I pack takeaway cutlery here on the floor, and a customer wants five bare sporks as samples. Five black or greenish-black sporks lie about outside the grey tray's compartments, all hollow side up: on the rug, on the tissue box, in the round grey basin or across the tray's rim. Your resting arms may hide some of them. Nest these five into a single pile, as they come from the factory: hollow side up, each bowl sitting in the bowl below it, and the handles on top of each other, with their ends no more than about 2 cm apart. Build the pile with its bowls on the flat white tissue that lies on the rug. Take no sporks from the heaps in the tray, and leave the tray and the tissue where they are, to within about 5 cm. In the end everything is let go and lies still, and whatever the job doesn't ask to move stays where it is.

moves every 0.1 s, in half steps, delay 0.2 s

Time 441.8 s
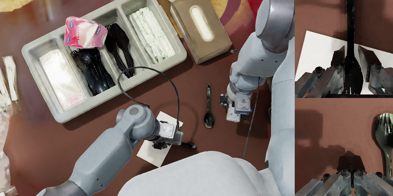C578 R568858309497598480402501517000e575694330 L520858282535593491479499402021e436762223

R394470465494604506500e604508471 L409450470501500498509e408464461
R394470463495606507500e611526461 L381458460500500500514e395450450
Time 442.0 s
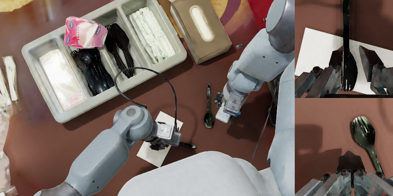C578 R561855306491598481412501548000e581692329 L516854281535593491478499402024e431761221

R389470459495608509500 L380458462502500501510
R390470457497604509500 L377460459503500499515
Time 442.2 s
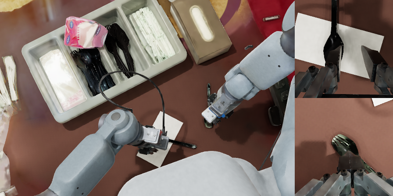C578 R551853304483597486437500578000e591693326 L505850277535593491479498402031e422757216

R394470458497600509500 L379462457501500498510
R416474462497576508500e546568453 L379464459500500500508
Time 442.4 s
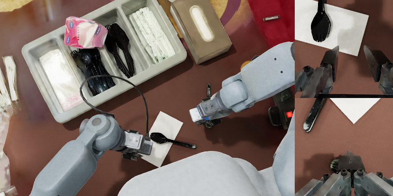C578 R541850301477597494472499596000e599698322 L493846273535593491479499402039e413752211

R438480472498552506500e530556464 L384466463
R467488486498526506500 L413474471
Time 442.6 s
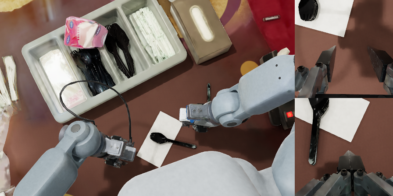C578 R532848298474597502505499600000e604704318 L480843268535593491478498402046e404745204

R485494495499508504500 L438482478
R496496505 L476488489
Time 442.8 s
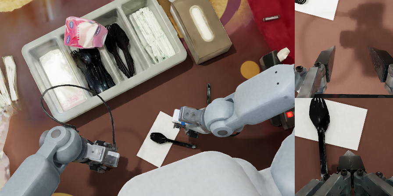C578 R527847295473596506521500598000e606709315 L469840264535593491478499402048e398738199

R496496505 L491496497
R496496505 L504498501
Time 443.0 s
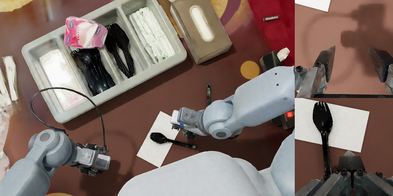C578 R526846295473596506523500597000e607710315 L464838262535593491478499402048e396734197

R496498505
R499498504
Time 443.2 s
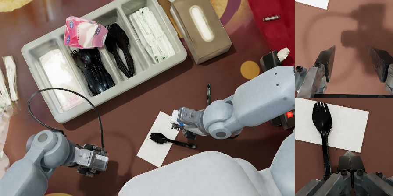C578 R526846295473596506523500597000e607710314 L463838262535593491478499402048e395734196

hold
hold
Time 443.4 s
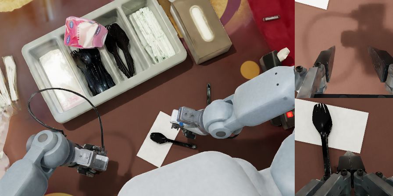C578 R526846295473596506523500597000e607710314 L463838262535593491478499402048e395734196

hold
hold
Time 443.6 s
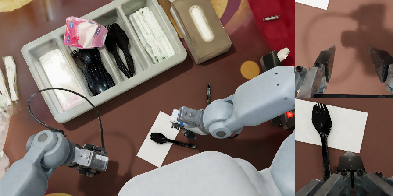C578 R526846296472596506523500597000e607709314 L463838262535593491478499402048e395734196

R511502506500482500514
R519504513501464498506
R543508534502436494515
R553508542502412494510
